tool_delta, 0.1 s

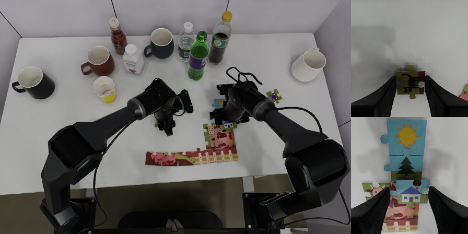R 196 816 293, 3 100 0, 100 -3 9, 60. L -22 821 293, 2 100 1, 28 1 -96, 44. Camera 848, 2 94 35, 100 -2 0

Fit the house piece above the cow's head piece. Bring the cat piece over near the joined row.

R500500500500500500489 L512499501501500507494
